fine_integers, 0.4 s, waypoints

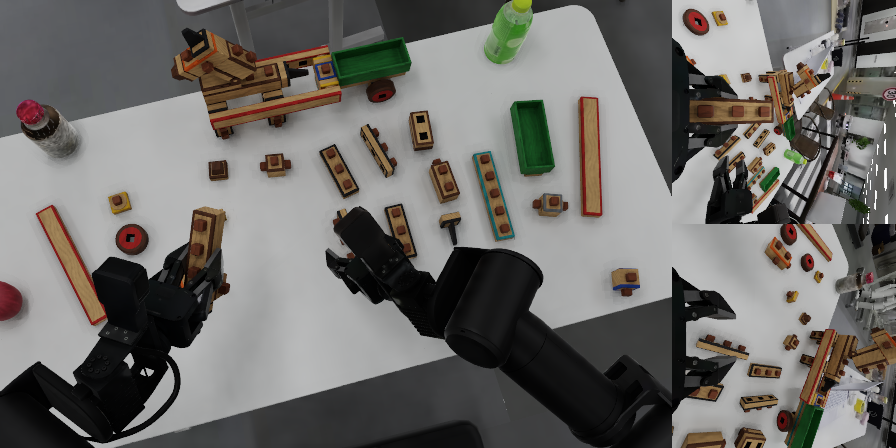R 464 -29 112, 63 30 -72, 48 -88 6, 49. L 462 169 241, 70 -52 -48, -51 -84 16, 31. Camera 239 46 1045, 27 -7 -96, -25 -97 0
46356,-2877,11202,-27000,-7224,-11173,4919,46196,16913,24091,23421,-5382,13014,3133

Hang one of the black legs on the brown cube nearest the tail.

48918,-9958,7251,-30276,-2351,-6449,4988,46201,16920,24092,23416,-5380,13006,0
